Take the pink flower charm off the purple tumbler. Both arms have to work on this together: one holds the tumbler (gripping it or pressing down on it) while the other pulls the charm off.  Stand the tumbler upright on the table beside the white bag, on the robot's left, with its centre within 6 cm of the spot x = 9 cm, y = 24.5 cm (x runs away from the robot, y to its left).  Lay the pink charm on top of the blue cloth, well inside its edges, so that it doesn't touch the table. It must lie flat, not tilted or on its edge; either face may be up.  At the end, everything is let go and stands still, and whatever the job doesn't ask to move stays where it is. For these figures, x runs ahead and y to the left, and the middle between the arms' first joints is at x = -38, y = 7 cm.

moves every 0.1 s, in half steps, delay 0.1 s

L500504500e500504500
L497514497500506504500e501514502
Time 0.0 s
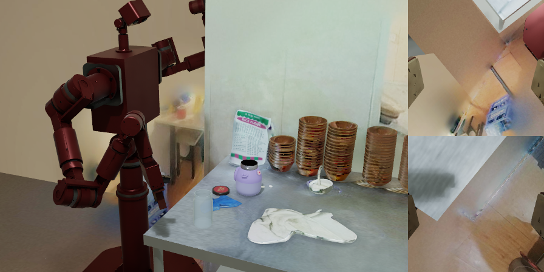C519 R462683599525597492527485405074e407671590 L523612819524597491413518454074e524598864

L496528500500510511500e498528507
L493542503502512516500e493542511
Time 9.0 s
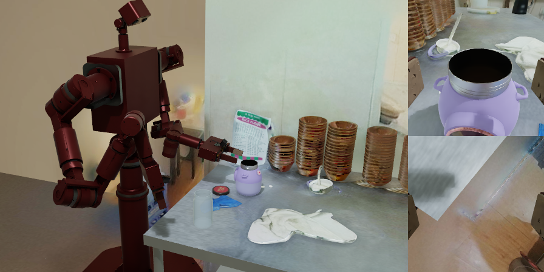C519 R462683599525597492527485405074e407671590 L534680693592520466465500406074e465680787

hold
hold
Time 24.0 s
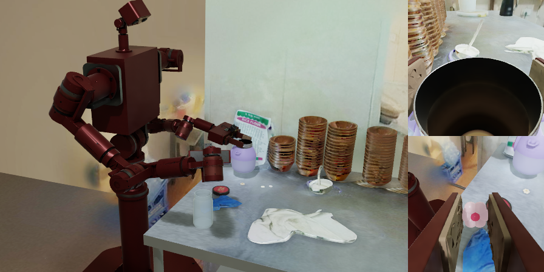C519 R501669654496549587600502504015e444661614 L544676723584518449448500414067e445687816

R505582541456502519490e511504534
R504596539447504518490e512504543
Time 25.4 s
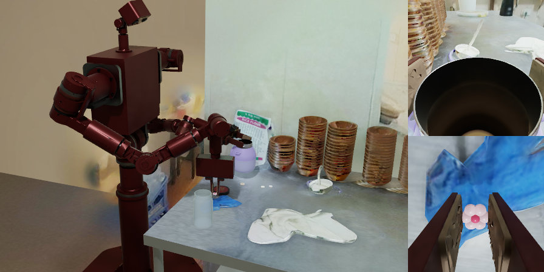C519 R509705663500600500598500480015e449662638 L544676723584518449448500414067e445687816

hold
R505510502 L500512500
R508520504 L500524500
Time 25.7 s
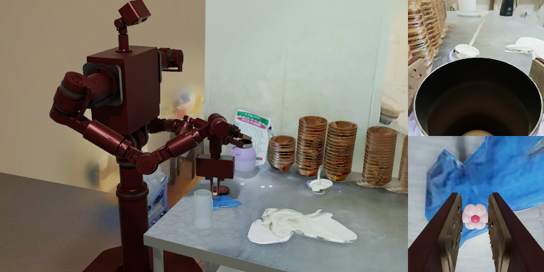C519 R509705663500600500598500480015e449662638 L544676723584518449448500414067e445687816

R510522503 L500528500
R508518504 L500524500e510500515
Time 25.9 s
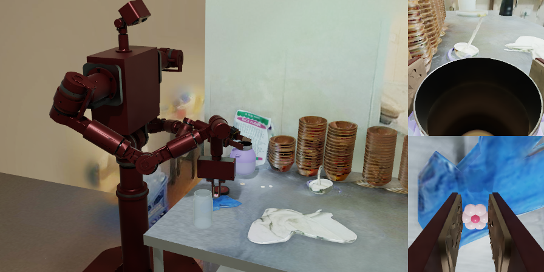C519 R511708663500600501598500479015e449662638 L544679723584518449448500415067e444687817

R503516501 L500520500e514502516
R500518500 L503518501
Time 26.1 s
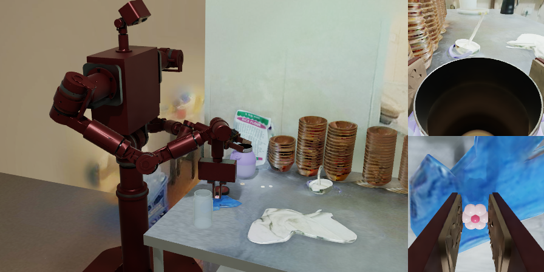C519 R511709663500600501598500479015e449662638 L544681724584518449449499414067e445687818

R500516500 L499514498
R500510500 L500508500
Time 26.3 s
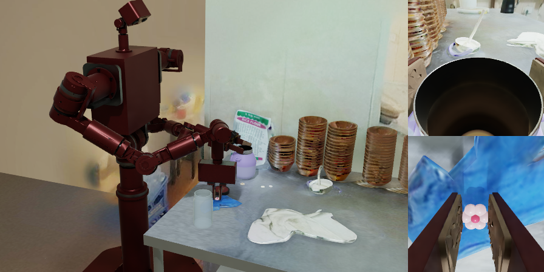C519 R511712663501600501598500479015e448663638 L545683724584518449449500414067e445687819

R500504500500498500514 L500504500500500500514
R500500500500498500513 L500500500500500500508
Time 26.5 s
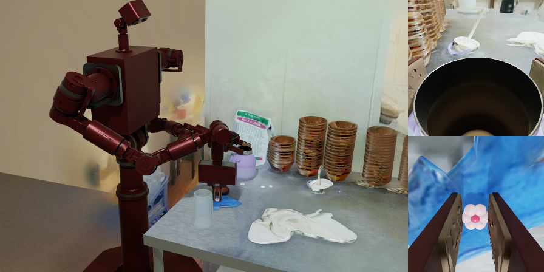C519 R511712663500600501598500480019e448663639 L544684723584518449448500414068e445687819

hold
hold
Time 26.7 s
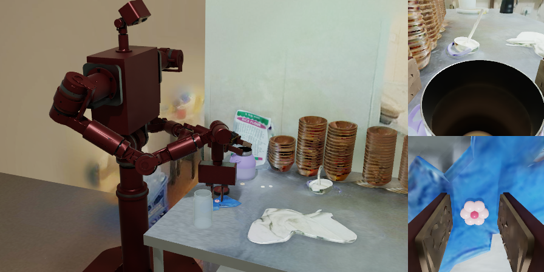C519 R511713663500600501598500480028e448663639 L544684723584518449448500414077e445687819

hold
hold
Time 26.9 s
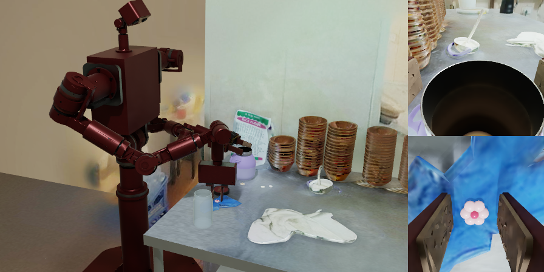C519 R511713663500600501598500480027e448663639 L544684723584518449448500414076e445687819

hold
R500488500 L498488501
R500478500 L496478501
R500480500 L496480501e514500508
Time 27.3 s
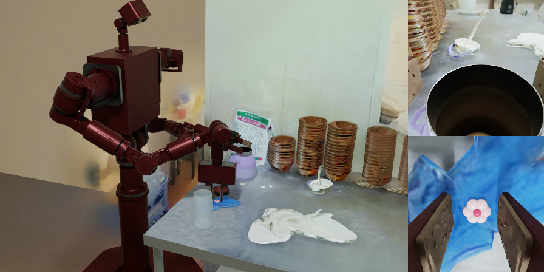C519 R511712663500600500598500480027e448663638 L544682724584518449448500414076e445687819

R500478500 L493480505e512500510
R500474500 L489478506
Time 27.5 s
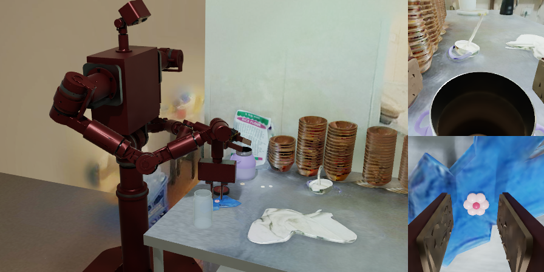C519 R511709663500600500598500481027e449662638 L544680724584518449448500414076e446688820

R500472500 L488478507
R500472500 L488478507
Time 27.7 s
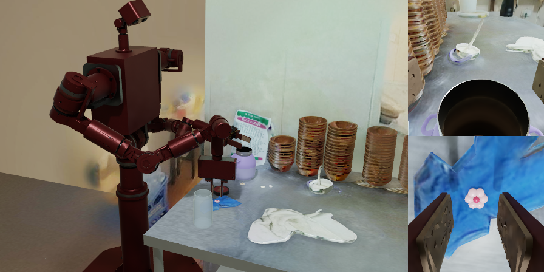C519 R511706663500600500598500481027e450661638 L543677725584517449448500414076e447687820

R502472499 L489476506
R500474500 L490478508
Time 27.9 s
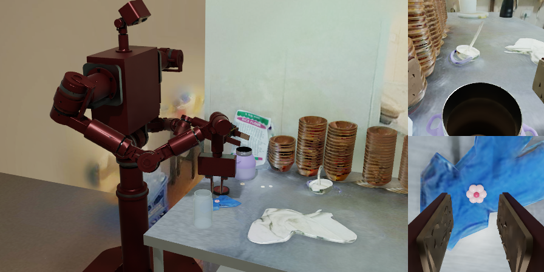C519 R511703663500600500598500481027e451660638 L542674725584517449448500414076e446687820

R500486500 L495488504
hold
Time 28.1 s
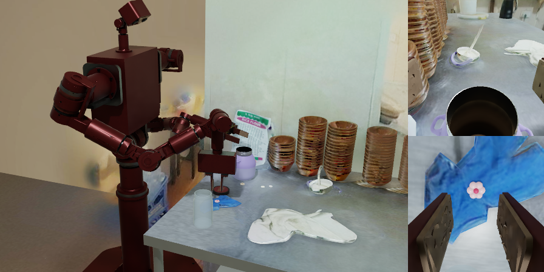C519 R511701663500600500598500481027e451659638 L541672726584517449448499414076e446687820

hold
hold
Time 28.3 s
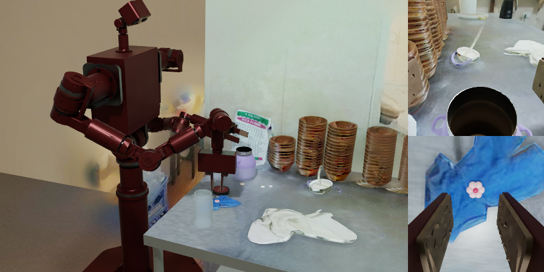C519 R511701663500600500598500481027e452659638 L541672726584517449448499414076e446687820

hold
hold
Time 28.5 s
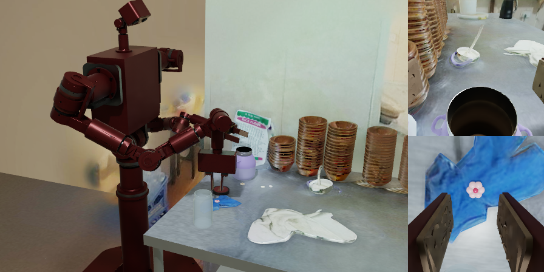C519 R511701663500600500598500481027e452659638 L541672726584517449448499414076e446687820

hold
hold
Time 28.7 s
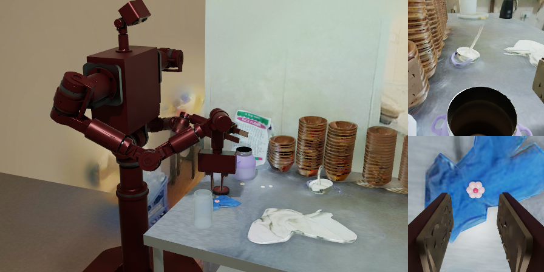C519 R511701663500600500598500481027e452659638 L541672726584518449448499414076e446687820

hold
hold
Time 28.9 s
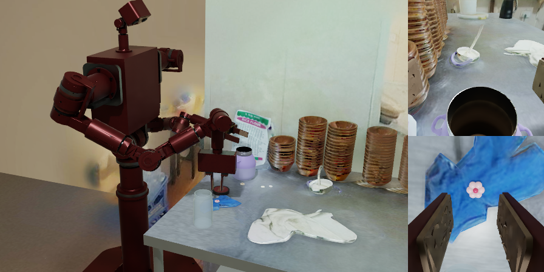C519 R511701663500600500598500481027e452659638 L541672726584518449448499414076e446687820

hold
hold
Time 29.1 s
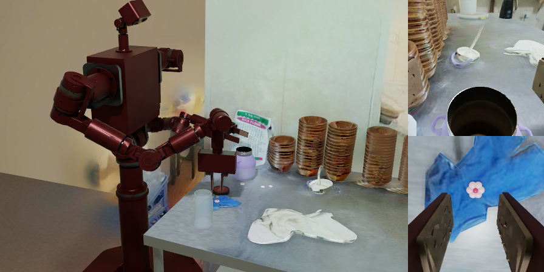C519 R511701663500600500598500481027e452659638 L541672726584518449448499414076e446687820

hold
hold
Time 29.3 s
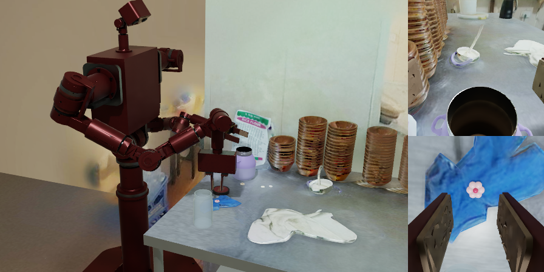C519 R511701663500600500598500481027e452659638 L541672726584518449448499414076e446687820

done
